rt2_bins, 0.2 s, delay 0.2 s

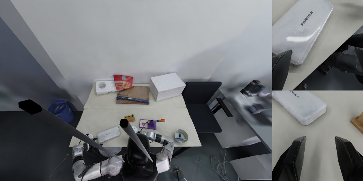R 253 81 74, 34 81 -48, 93 -38 1, 35. L 166 326 93, 47 -64 -61, -59 -74 32, 80. Camera -77 16 1019, 66 0 -75, 1 -100 0

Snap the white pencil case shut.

0 128 128 128 128 128 128 143 127 127 128 127 129 128 2
